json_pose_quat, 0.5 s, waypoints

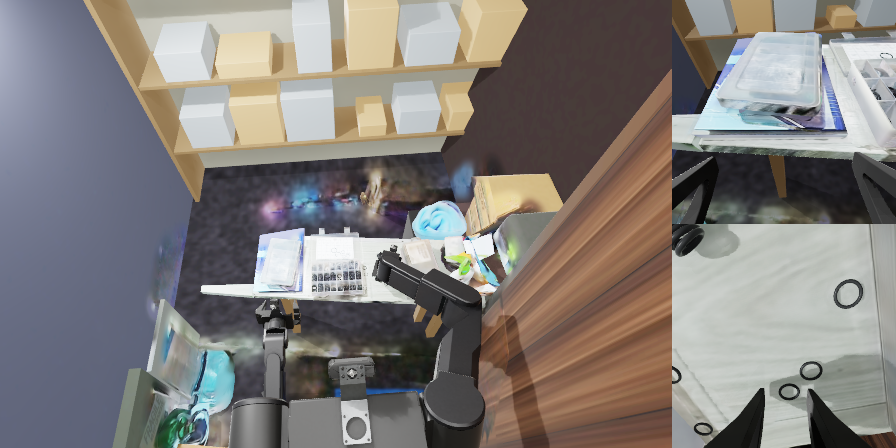R 509 -173 18, 0 -1 -100, -37 -93 1, 30. L 440 216 60, 92 -2 -39, -3 -100 -1, 99. Camera -86 23 1335, 55 -2 -83, -8 -100 -3
{"right": {"position": [0.509, -0.173, 0.018], "rotation": [0.004, 0.982, -0.189, 0.003], "gripper": 0.030}, "left": {"position": [0.440, 0.216, 0.060], "rotation": [0.003, 0.833, -0.015, 0.554], "gripper": 0.099}}

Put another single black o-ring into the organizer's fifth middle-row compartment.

{"right": {"position": [0.505, -0.174, 0.009], "rotation": [0.002, 0.982, -0.189, 0.003], "gripper": 0.010}}
